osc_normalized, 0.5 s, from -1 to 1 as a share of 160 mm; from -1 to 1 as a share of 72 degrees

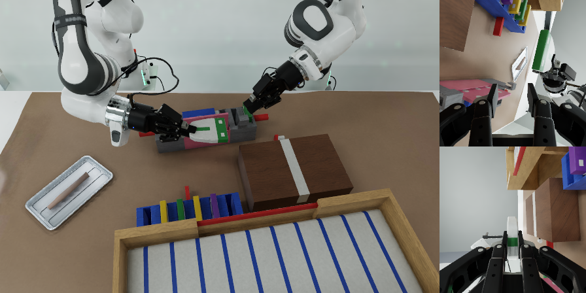R 536 -84 235, 24 96 -13, -1 -13 -99, 17. L 436 79 227, 41 -79 -46, 30 -36 88, 40. Camera 1060 -13 860, -60 1 -80, 1 100 0

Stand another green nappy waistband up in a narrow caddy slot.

[-0.025, 0.019, 0.000, 0.034, 0.005, 0.015, 0.99, 0.249, -0.034, 0.045, -0.195, -0.174, 0.029, 0.08]
